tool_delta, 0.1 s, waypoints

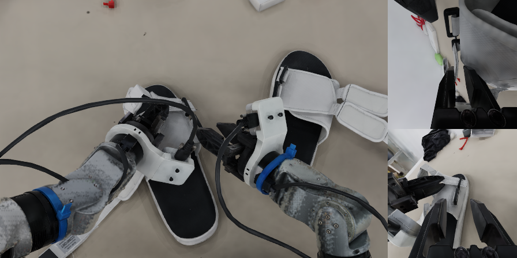R 25 583 288, -65 35 68, 74 49 46, 36. L -48 590 325, 37 47 81, -43 85 -30, 12. Camera 661, 0 89 45, 100 0 0

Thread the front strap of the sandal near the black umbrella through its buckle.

R500500501500500501499 L496497500501502501491
